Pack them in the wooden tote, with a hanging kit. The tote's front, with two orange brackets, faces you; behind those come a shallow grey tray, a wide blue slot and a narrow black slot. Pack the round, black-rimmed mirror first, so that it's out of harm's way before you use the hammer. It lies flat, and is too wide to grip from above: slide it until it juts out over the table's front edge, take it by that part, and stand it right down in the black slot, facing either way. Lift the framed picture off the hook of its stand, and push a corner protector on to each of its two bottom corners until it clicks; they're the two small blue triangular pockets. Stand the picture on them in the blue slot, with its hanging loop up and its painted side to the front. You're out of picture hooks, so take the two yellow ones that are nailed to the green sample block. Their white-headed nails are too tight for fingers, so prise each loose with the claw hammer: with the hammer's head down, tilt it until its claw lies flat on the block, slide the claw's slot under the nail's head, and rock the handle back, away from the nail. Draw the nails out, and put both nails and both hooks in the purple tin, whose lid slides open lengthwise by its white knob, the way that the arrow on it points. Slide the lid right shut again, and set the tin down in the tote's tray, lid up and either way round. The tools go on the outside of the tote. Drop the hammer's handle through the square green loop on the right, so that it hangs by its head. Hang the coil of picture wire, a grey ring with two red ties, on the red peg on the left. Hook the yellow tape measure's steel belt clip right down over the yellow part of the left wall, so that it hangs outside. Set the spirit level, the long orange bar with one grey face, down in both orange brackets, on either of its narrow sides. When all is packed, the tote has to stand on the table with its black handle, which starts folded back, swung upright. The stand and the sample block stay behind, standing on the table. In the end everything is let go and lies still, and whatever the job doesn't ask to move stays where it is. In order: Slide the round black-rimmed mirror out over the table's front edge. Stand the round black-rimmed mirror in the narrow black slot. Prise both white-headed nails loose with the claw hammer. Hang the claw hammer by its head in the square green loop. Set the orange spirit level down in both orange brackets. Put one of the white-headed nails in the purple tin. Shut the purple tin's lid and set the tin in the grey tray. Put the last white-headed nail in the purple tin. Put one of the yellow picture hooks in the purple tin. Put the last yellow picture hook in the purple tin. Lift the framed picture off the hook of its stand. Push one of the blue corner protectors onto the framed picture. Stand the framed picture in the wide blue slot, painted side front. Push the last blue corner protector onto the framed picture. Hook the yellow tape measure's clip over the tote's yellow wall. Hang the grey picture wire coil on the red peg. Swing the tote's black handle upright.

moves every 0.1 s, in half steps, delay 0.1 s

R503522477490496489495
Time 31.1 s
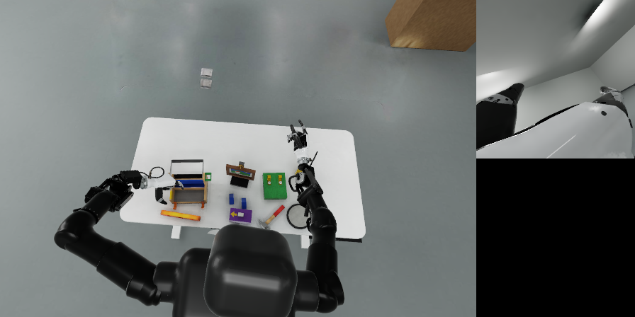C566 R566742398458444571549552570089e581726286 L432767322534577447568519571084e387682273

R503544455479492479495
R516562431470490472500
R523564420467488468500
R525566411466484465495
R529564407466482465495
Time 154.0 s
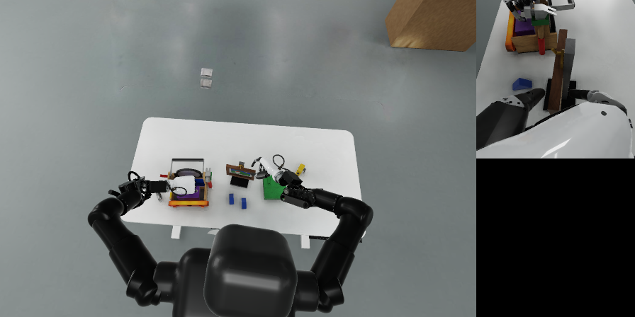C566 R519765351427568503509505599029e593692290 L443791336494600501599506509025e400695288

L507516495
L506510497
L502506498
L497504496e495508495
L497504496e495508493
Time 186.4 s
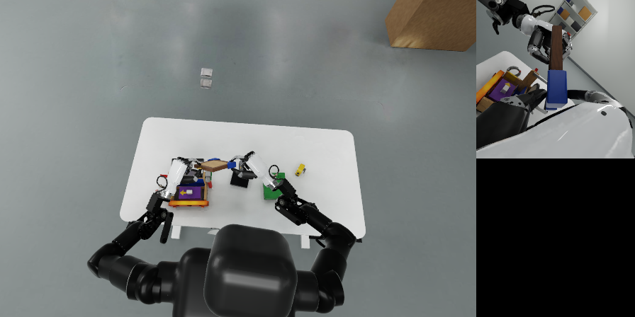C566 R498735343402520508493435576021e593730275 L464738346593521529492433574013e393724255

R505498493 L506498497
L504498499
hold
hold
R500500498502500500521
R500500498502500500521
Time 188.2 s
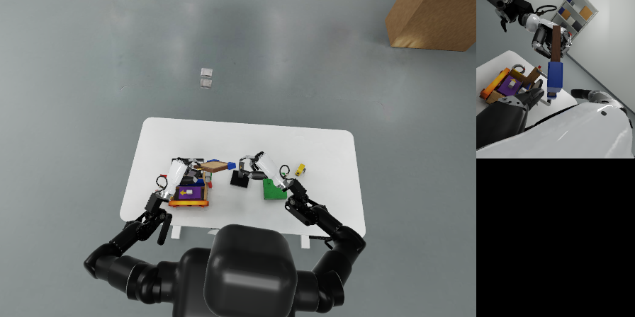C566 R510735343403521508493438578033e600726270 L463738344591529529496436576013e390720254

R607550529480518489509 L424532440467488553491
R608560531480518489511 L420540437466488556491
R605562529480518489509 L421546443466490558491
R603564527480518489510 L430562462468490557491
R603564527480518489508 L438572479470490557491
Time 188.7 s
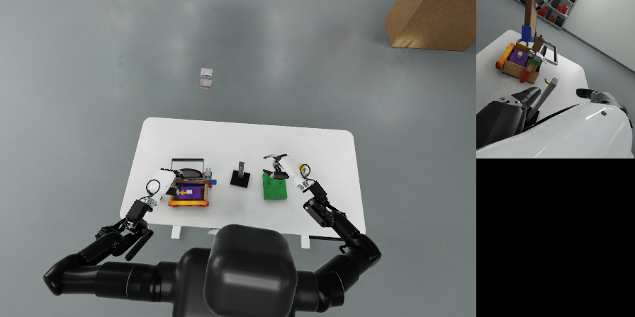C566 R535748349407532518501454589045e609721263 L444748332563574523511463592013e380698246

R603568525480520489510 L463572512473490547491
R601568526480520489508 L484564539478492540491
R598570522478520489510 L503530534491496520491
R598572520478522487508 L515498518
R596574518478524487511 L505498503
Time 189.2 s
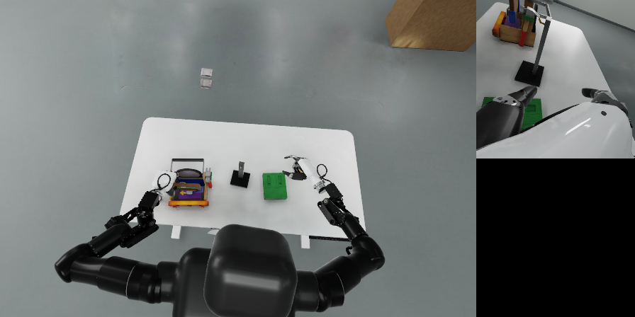C566 R559765355415545526513471595056e610720261 L436763335533594510513485598013e382703253

R593574516478524489509
R589578515476524489512
R587578515476526487510
R577578515476528487506
R565580515476528487500 Le503514492
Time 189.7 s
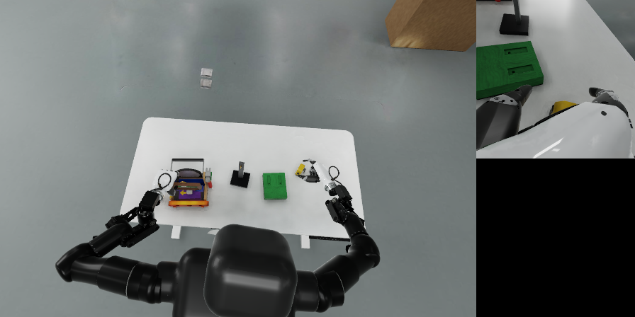C566 R583785359428561533533489594070e608722263 L437763335533594510513485598013e382703253

R531574518478524491500 Le503516492
R501564520481522493500 L501508494
R486534514490512498500
R489506508 L498496502
R501496504 L498496502
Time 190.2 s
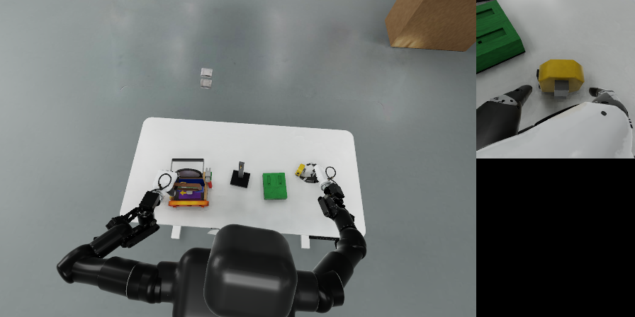C566 R587799362438571534549500587070e602726269 L437763335533594510513485598013e382705253

R503496504
R501496504
hold
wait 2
L500504514500496500491
L500506526500492500491
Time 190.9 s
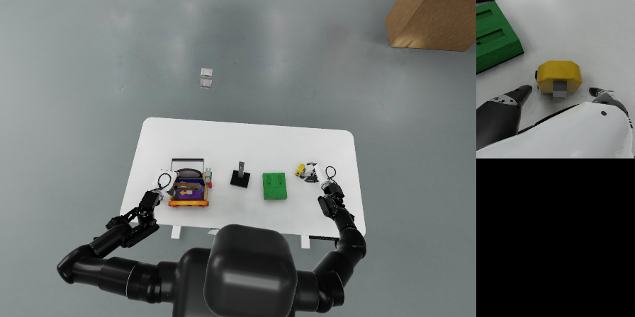C566 R587799362438571535549500587070e602726269 L436763335533594510512485598013e382705253

L499502522
L503500510
L500502514
L499504522
L500506528
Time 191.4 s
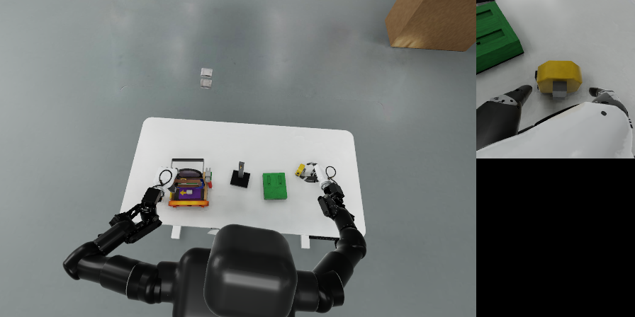C566 R587799362438571535549500587070e602726269 L436764340533594511509485598013e384709255

L500510526
L500514524
L501516520e515528506
L502510512e510522502
L502508500
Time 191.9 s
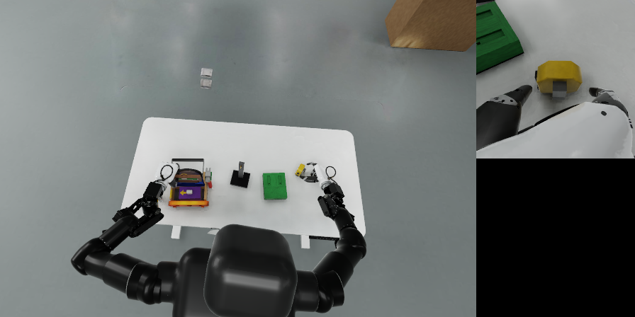C566 R587799362438571535549500587070e602726269 L436766345532594512510485598013e387712258

L500504498
hold
hold
L498510498
L495516497
L497520496
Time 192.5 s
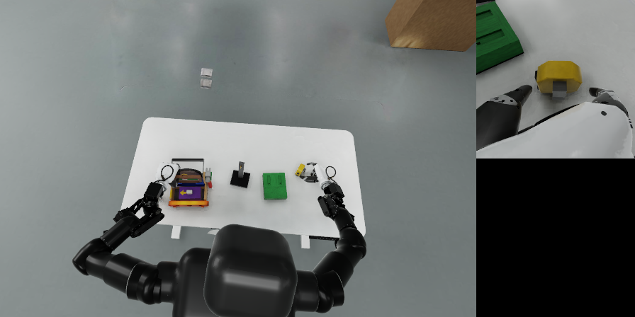C566 R587799362438571535549500587070e602726269 L436768345533594511509485598013e387714258

L500520498
L502524500
L502526500
L500530500
L500534502e513526494
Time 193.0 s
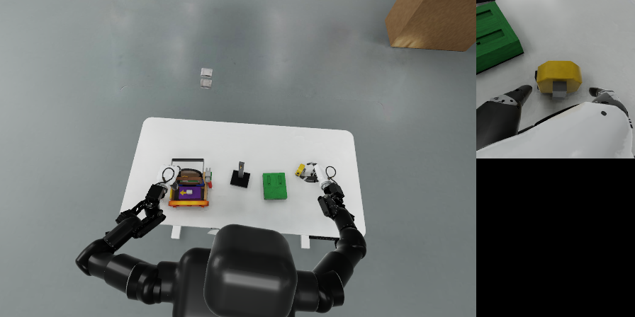C566 R587799362438571535549500587070e602726269 L436774345533594511509485598013e388716257

L500532502e515526494
L504528497
L502514498
L502506498
hold
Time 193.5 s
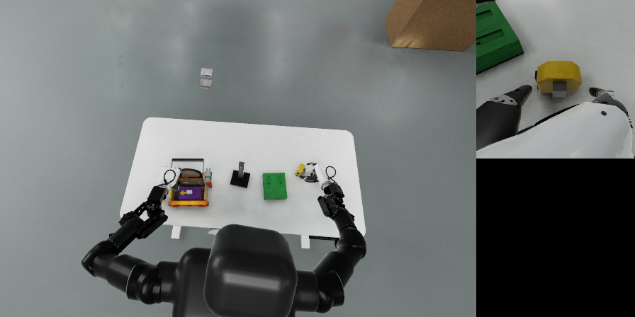C566 R587799362438571535549500587070e602726269 L436779345533594511509485598013e390720256

hold
L500502500498500500518
L500502500498500500518
L500502500498500500511
hold
hold
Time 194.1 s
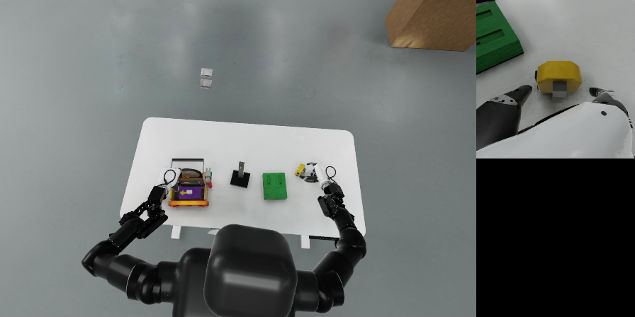C566 R587799362438571535549500587070e602726269 L436780345533594511509486599022e390720256

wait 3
L493478497
L485454494
L458448478513492492512
L441460456524484484512
L420506425513480480526
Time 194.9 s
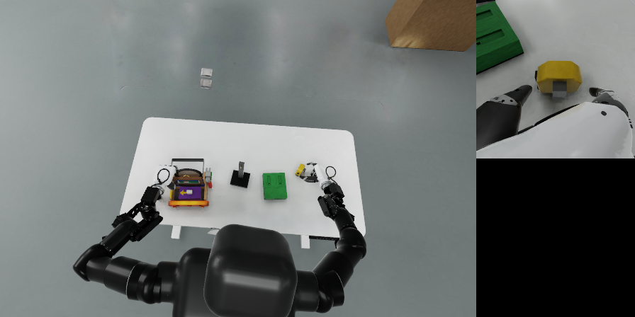C566 R587799362438571535549500587070e602726269 L432770344538591519504478597028e387715252

L408538414502480475522
L396558422492478475528
L391568435486478474521
L399576458480476473522
L405584476473472470515
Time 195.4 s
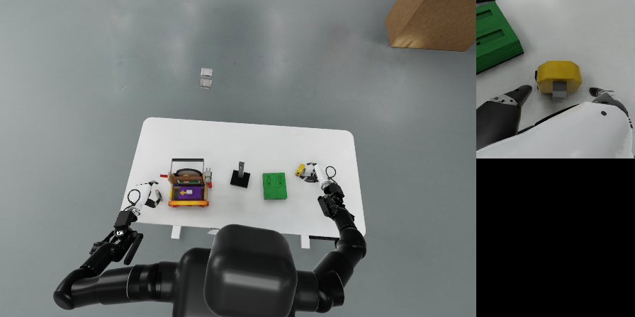C566 R587799362438571535549500587071e602726269 L410779328555579527480481596070e383708236

L454582505476476473507
L500578526481480479500
L518542526492490487500
L509508517
L501498506
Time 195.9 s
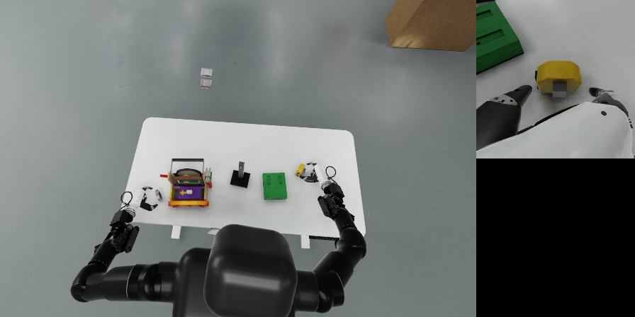C566 R587799362438571535549500587071e601726269 L402796329565572524463502593079e387718239

hold
hold
R493508507 L507506505
R484516513 L516514510
R477518511 L518518510
R479518509 L516514510
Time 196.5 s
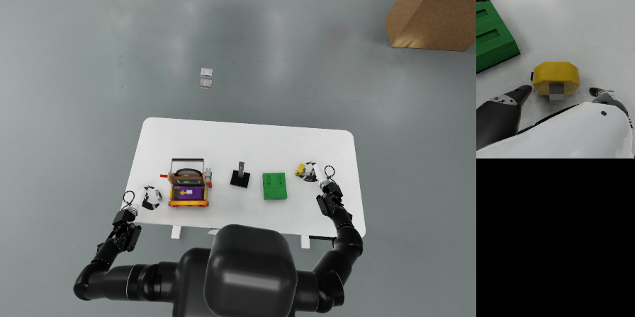C566 R586800364438570535550500587071e599727271 L404798330565572524464502593079e388720240

R487514506 L511510506
R488510504 L509508505
R492506501500498498460 L502504502500498500460
R496502499500498498460 L500502500500498500460
R498500500502498500460 L500500500500500500460
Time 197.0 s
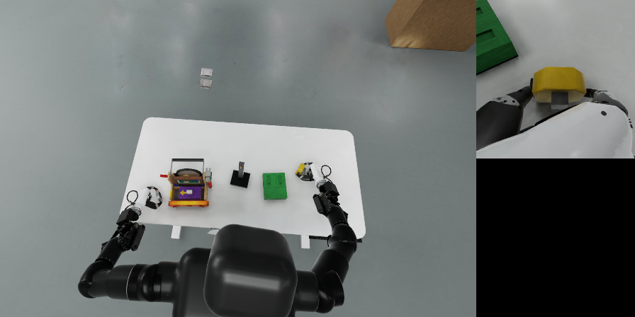C566 R584803365438571535549500587055e596729273 L406800331565572525463502593064e390722241

R500502500502500500460 L500500500500500500460
R500502498500500498460 L500500500500500500460
hold
hold
hold
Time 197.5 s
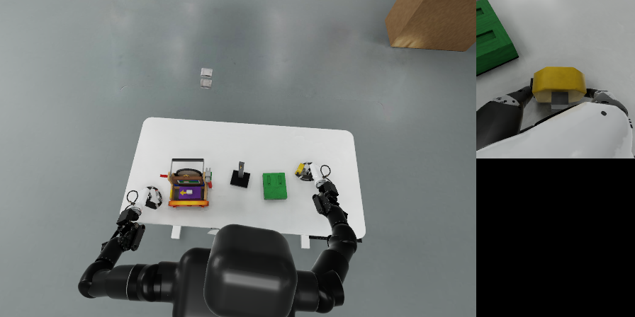C566 R583803365438571535549500587055e596729273 L406800331565572525463502593064e390722241

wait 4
L500486500
L500474500
L496452525490518498490
L493436548479536497490
L476412580480540499490
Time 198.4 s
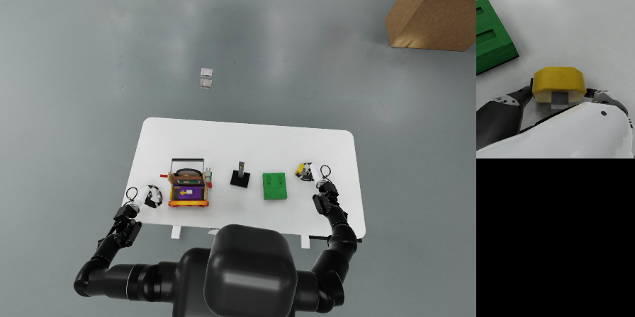C566 R583803365438571535549499587055e596729273 L408795332569572513472510595064e388718245

L468408588475538498490
L494410584473530498490
L526414579473524496490
L532444552487514494490
L518466538
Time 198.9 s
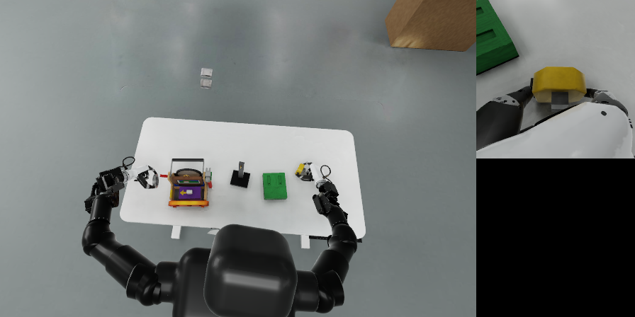C566 R583803365438571535549499587055e596729273 L406779346569567473500537593064e391709271

L503494506
hold
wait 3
L512500500502496498490
L526500500503494495490
L532504495
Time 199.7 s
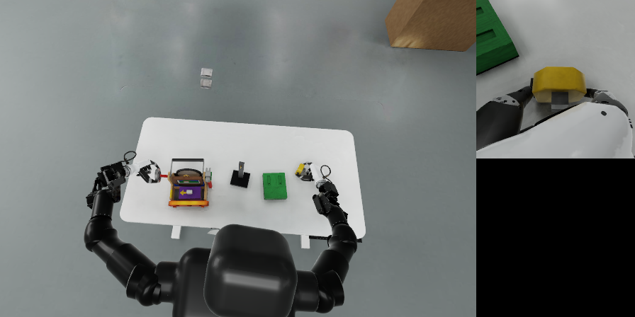C566 R583803365438571535549499587055e596729273 L410776349571566476500535594064e392709273

L532506495
L528510500
L524518498
L514522500
L506524501
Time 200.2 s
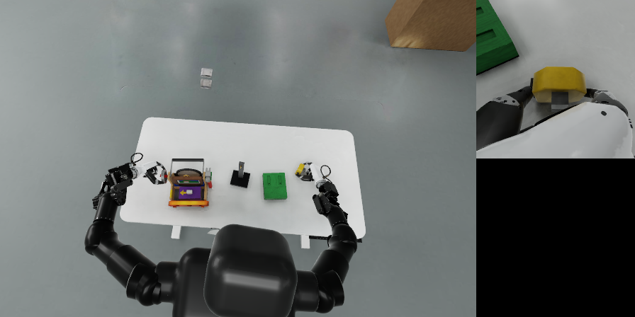C566 R583803365438571535549499587055e596729273 L416778349571566476499534594064e392712271

L502516500
L502504502
hold
hold
R500488500 L502502502500500500521
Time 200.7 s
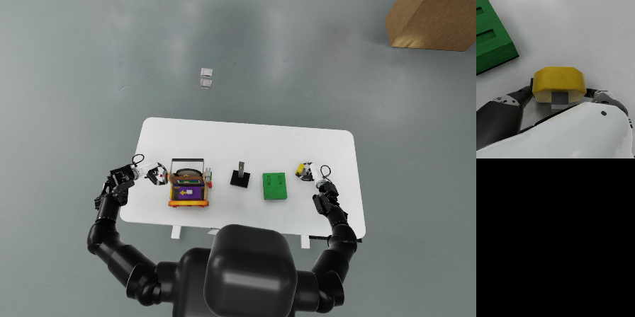C566 R583803365438571535549499587055e597728273 L416780349572566476499535594064e393713272

R500474500 L502502502500500500521
R473450494492494497490 L500500500500500500517
R445434486481488497490
R416432478484482500490 L483484507
R407442471488484502490 L465468511
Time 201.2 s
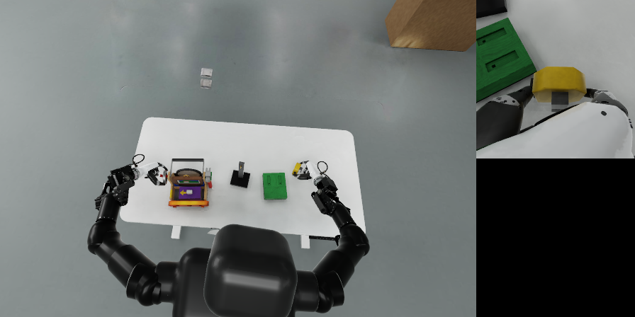C566 R575793362438575524544507590055e603722271 L416780349572565476500535594076e393712271

R397458463491482507490 L468440505497492494500
R395462463494480511490 L483420496496486486500
R397470459496482511490 L509410478490478475500
R393470457500482512490 L529410465483470468500e460462447
R392476455500480516490 L548424453479470465500e461456443
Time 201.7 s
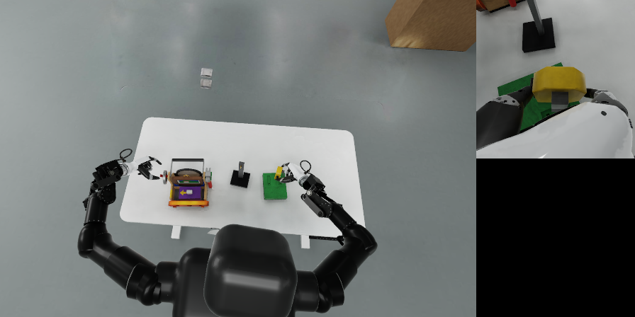C566 R550783352431571509529516595055e605719271 L416761349584552484493539592077e388707267

R392484451500480516490 L554416456478464461500
R390490452503480518490 L570426451476464459500
R386494452503478518490e480516513 L577442448472466462500
R395502461503480518490e474518516 L586458453473470466500e483442468
R405502472504482516490 L591466460475472467500e489446481
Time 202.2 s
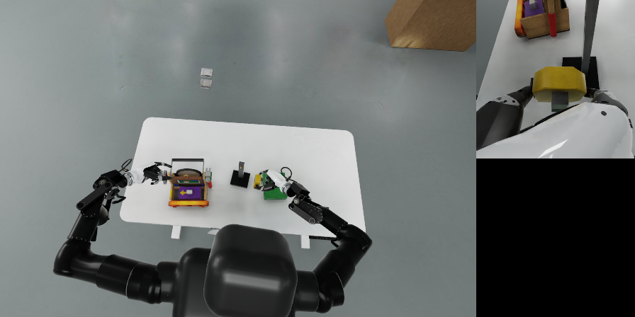C566 R525781341421561497509517598055e602722272 L435742339599514507485561577077e381698255

R445502486503490510490 L599470473480476473500
R479502493 L608484476478480475500
L618506478477486479500
L621518486480492485500e523538557
L620528494485498492500e533538576
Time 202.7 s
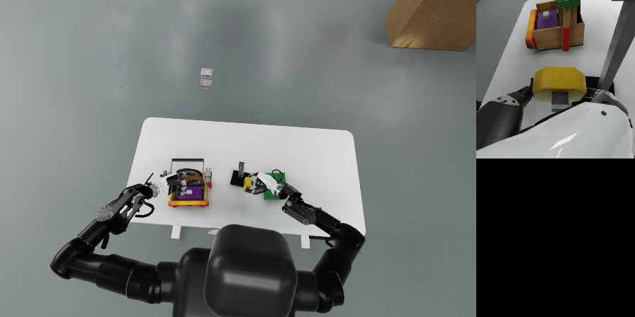C566 R516781338418556493502516599055e599725274 L460741333596498528485580558077e382698258

L613522512494502501500
L611540512491506505500
L607554512489508510500
L600562518494510515500e579514595
L596568520494512517500e587500594
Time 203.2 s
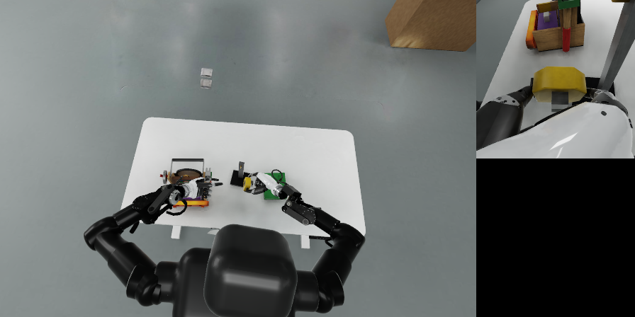C566 R516781338417556493502515599055e599725274 L485756334596508526480585548077e396710277

L584560536501512522500
L583570530500514524500
L574572521497514523500
L567564518499512520500e602490550
L542534508500508512500e563484531
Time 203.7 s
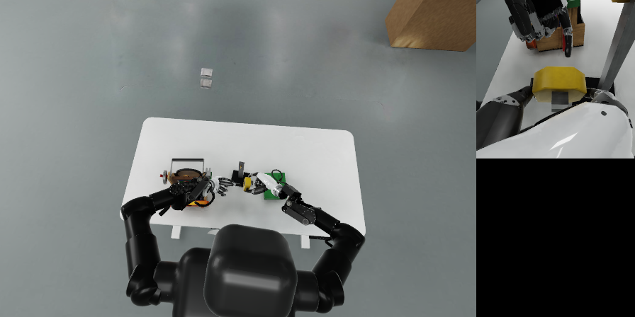C566 R516781338417556493502515599055e599725274 L502777341594531517465581547077e418711294

L526492510
L507494503
hold
hold
L516500502499498496500
L529502504497496494500
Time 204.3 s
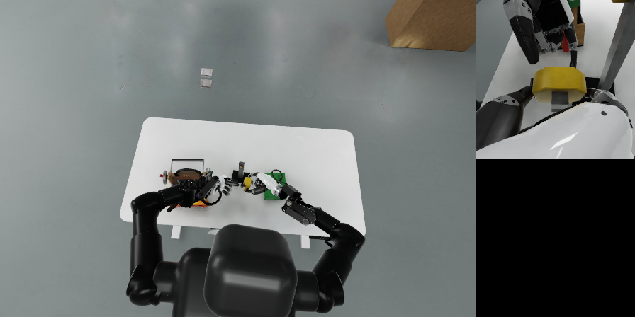C566 R516781338417556493502515599055e599725274 L507779342593533515464579549077e425709298

L530504500
L526504496e526484512
L518502497e520476513
L513492508
L507496505502500500460
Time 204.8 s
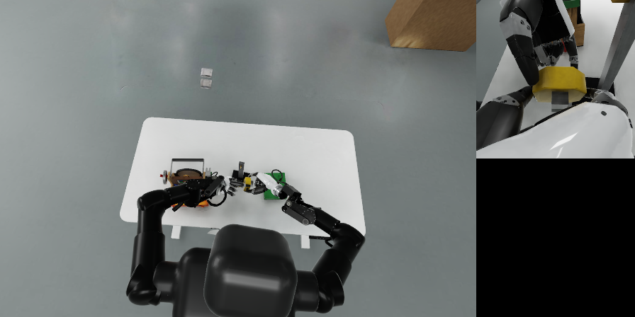C566 R516781338417556493502515599055e599725274 L512780342594531515465581547077e430708300

L502500500500500500460
L502500500500500500460
L502500500500500500460
L502500500500500500460
hold
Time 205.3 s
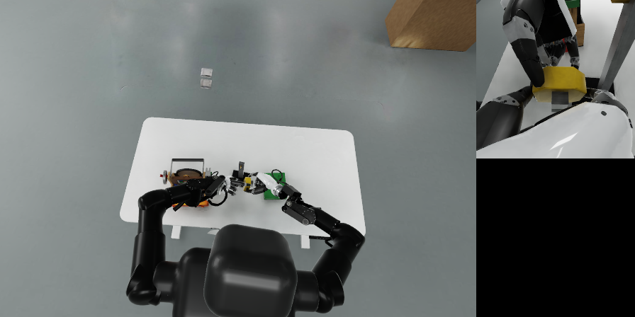C566 R516781338417556493502515599055e599725274 L513780342594531516465581548060e431708300

hold
hold
hold
L500498500500500500514
L500498500500500500508
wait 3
